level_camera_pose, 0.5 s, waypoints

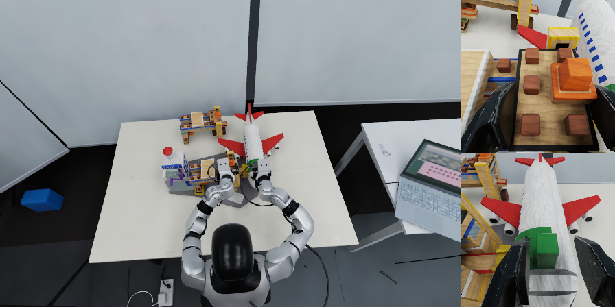R 107 941 520, -7 37 92, 100 1 8, 40. L -33 959 523, 3 47 88, 98 -19 7, 63. Camera 1153, -2 85 52, 100 2 0
R527735380493537592600501508040 L492740381503547588598481507063

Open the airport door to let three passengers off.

R526736380492538592600501508003 L491739381502547588598481508051
